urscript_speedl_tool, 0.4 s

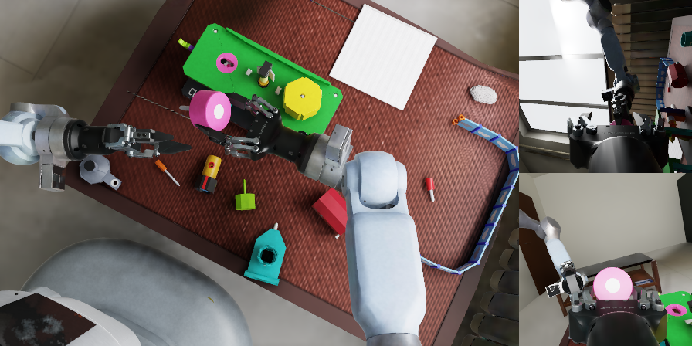R -85 922 247, -91 9 41, 42 25 87, 66. L -132 907 188, 97 -24 -8, 24 97 -2, 77. Camera 1118, 0 99 15, 100 0 0

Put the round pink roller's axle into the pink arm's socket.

speedl(in_tool([0.002, 0.155, 0.033, -0.07, -1.27, -0.20]), a=5) # right
rq_move(195) # right
speedl(in_tool([-0.001, 0.000, -0.001, 0.00, 0.00, 0.00]), a=5) # left
rq_move(65) # left
